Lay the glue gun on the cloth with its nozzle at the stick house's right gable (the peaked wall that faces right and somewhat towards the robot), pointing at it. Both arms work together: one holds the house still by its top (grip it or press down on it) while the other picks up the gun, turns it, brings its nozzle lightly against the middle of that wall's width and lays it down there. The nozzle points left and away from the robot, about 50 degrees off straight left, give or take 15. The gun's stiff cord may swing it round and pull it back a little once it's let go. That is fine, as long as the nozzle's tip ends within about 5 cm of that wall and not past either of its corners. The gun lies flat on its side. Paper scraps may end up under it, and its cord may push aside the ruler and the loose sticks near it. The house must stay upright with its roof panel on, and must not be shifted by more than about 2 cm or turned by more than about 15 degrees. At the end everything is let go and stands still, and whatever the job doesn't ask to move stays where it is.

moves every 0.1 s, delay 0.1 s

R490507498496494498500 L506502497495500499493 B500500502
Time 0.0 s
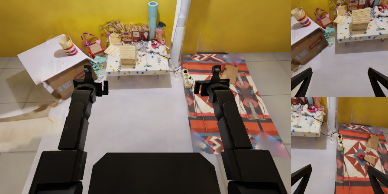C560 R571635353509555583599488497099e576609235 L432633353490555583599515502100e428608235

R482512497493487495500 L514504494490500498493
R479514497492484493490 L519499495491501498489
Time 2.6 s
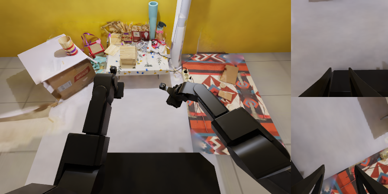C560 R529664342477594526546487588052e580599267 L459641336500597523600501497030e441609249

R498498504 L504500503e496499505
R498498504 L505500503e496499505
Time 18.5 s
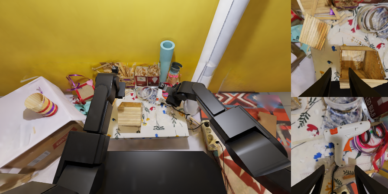C560 R528665344476593527545486588052e578599268 L460642335500598518600501496030e441608251

R500511502501497499500 L502511501490502501500
R499512502501497499500 L499515500490502501500e443474539
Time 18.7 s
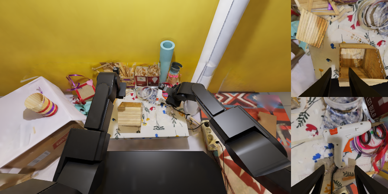C560 R528667344476593527543485589052e578598269 L467644335510599511600491498030e434605256

R499512504 L478518501492506511500e464480528
R499513503 L497521498492501502500
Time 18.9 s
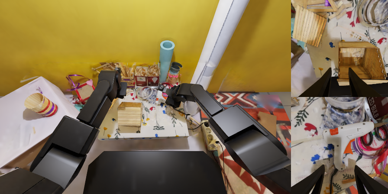C560 R528669344476593528542484589052e578598270 L459646336500600506600500495030e426601262

R499514502500498499500 L506522497494502501500
R501514501 L504520498497501500500
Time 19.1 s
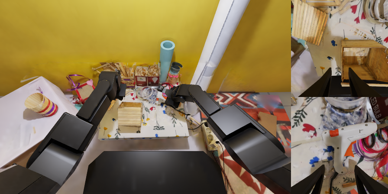C560 R526671345475593528541484590052e577598271 L459651335499600501600501494030e425600263

R503514500 L505517500
R501512501 L506516499e498497508
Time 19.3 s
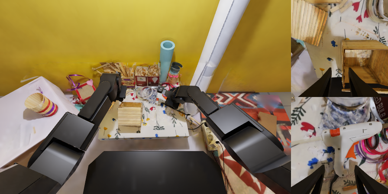C560 R527674344476593528541484590052e576597272 L459653335499600502600501493030e426600264

R500510502 L506515498e496495509
R501507502 L497510501499501503500
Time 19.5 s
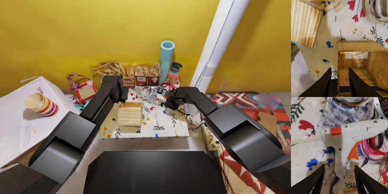C560 R527676344476593528541484590052e576597273 L463656334501600501600499492030e426600265

R502506502 L492508501
R502505502 L496509499
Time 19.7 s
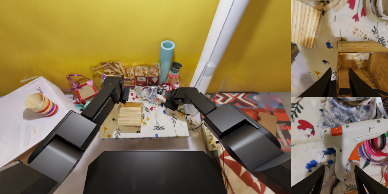C560 R527677344476593528541484590052e575597273 L462657335500600501600500493030e425599266

R501505502 L498509498
R500505502 L499509496e493497504
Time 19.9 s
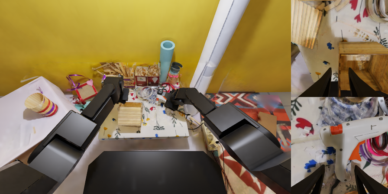C560 R527678344476593528541484590052e575597274 L461658335499600501600501493030e425599266

R500505502 L499510495e492496504
R500503502 L494506498
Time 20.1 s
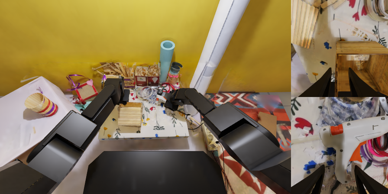C560 R527679344476593528541484590052e574597274 L462660333500600500600500493030e424599266

R501501502 L495502501
R501500503 L498501501
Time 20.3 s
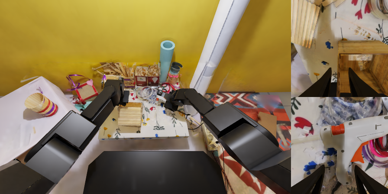C560 R527679344476593527541484590052e574597274 L462660333500600500600500493030e424599266

R501500503 L498501502
R501500503 L498501502
R501500502 L498501501
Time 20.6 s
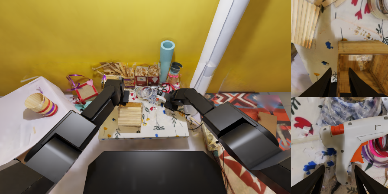C560 R527679345476593527541484590052e574596274 L462660334500600500600500493030e424598267

L498502500
L498502500
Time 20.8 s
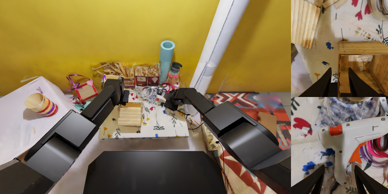C560 R527679345476593528541484590052e574596275 L461660334499600500600501493030e424598267

R501502500
hold
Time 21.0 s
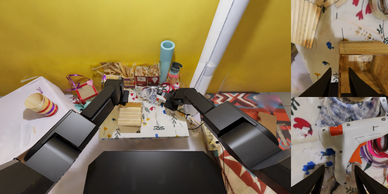C560 R527679345476593527541484590052e574596275 L461660334499600500600501493030e424598267

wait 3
R501501501500500500486 L500501500500501500481
R502502501500500500486 L500501499500500500481
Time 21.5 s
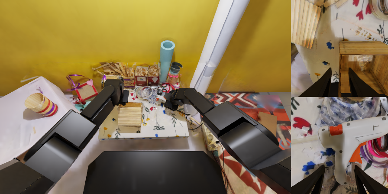C560 R527679345476593528541484590045e574596275 L461660334499600500600501493019e424598267

R501502501500500499460 L500501500500500500481
R501501500500500499463 L501501500500500500491
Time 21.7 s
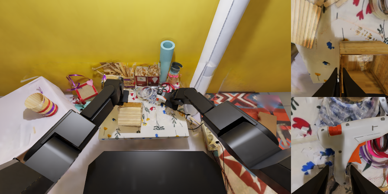C560 R527679345476593528541484590023e574596275 L461660334499600500600501493004e423598267

R500501500500500500478
R500501500500500500479
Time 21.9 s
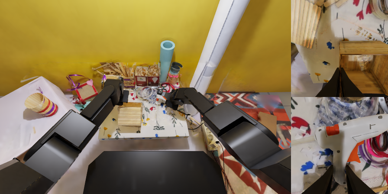C560 R527679345477593528541483590022e574596275 L461660334499600500600501493004e423598267

R500501500500500500479
R502488497 L501502500
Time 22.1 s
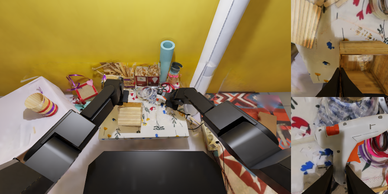C560 R527679345477593528541483590022e574596275 L461660334499600500600501493004e423598267

R503474495 L501503500
R502467494502498502490 L501503500e494496505
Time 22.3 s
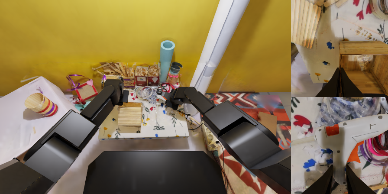C560 R525674344477594526540485591022e575597273 L461660334499600500600501493004e423598267

R511471491502497501490 L501502500e493495507
R509478487501492500490 L497502499
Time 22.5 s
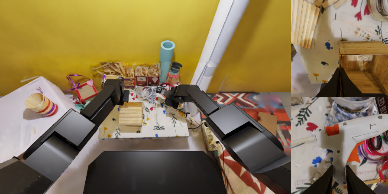C560 R527669342477594525537485592022e578597270 L462660334500600500600500493004e423597268

R505483483500486499490 L497503499
R503486481499483499490 L497503498
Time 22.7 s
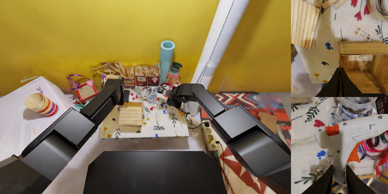C560 R527665339475594522528485595022e582597269 L462660334500600500600500493004e422597269

R503487480499482498490 L497503498
R504487480499482498490 L497502499e492495505
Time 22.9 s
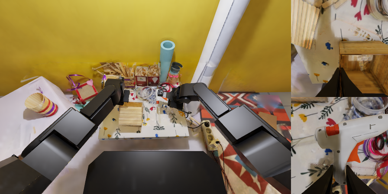C560 R527663333473595516514487598022e584596269 L462660334499600500600501493004e422596269

R503486482500482498490 L498502500e492494507
R503484485500482498490 L498502499
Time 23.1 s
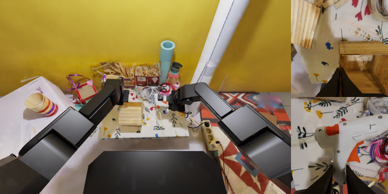C560 R527661328473596511501489599022e587595269 L461660334499600500600501493004e421595270

R502483486500481499490
R502484486500482499490 L502502500
